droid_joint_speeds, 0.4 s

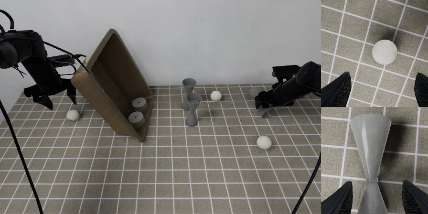R joints -9 124 -79 14 25 -24, 495 -339 33, 45 5 -89, 9 -100 -1, 52. L joints 6 122 -101 -1 64 -10, 464 338 100, 14 4 -99, 26 -96 -1, 65. Camera 17 20 535, 69 1 -72, -1 -100 -3

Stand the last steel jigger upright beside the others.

[0.00, 0.05, -0.02, 0.02, -0.03, -0.03, 0.47, 0.00, 0.00, 0.00, 0.00, 0.00, 0.00, 0.34]
